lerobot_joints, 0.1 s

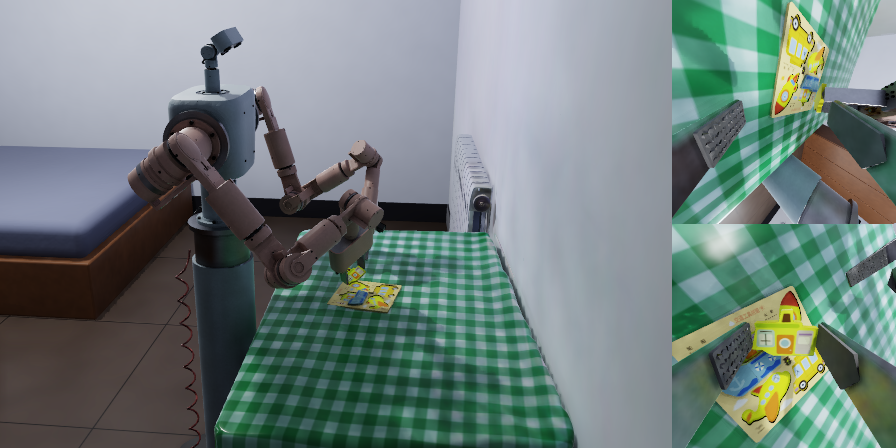R joints -50 86 47 -87 52 88 -90, 380 8 68, 0 53 -85, 62 66 41, 62. L joints -108 -97 100 -105 -47 108 -34, 404 145 81, -5 -74 -67, 4 -67 74, 82. Camera 518 -1776 869, -10 93 -34, 99 10 0
{"right_j1.pos": -50.5, "right_j2.pos": 86.0, "right_j3.pos": 47.2, "right_j4.pos": -86.8, "right_j5.pos": 52.2, "right_j6.pos": 88.3, "right_j7.pos": -90.4, "right_grip.pos": 76, "left_j1.pos": -108.4, "left_j2.pos": -96.6, "left_j3.pos": 100.0, "left_j4.pos": -104.8, "left_j5.pos": -46.9, "left_j6.pos": 108.3, "left_j7.pos": -34.3, "left_grip.pos": 100}

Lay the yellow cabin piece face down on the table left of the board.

{"right_j1.pos": -55.1, "right_j2.pos": 83.5, "right_j3.pos": 51.5, "right_j4.pos": -88.5, "right_j5.pos": 56.0, "right_j6.pos": 84.1, "right_j7.pos": -89.1, "right_grip.pos": 71, "left_j1.pos": -107.6, "left_j2.pos": -95.9, "left_j3.pos": 96.5, "left_j4.pos": -102.3, "left_j5.pos": -52.5, "left_j6.pos": 105.9, "left_j7.pos": -32.0, "left_grip.pos": 100}
